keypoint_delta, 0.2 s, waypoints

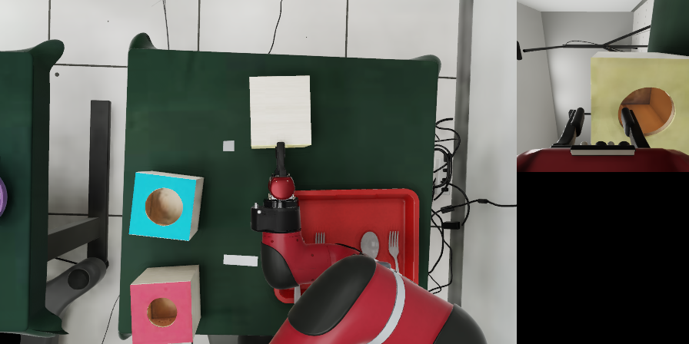R 60 933 38, -2 -1 100, 0 100 1, 44. Camera 1050, 1 100 -2, 100 -1 0

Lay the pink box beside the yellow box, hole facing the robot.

R492492468500514505500522495
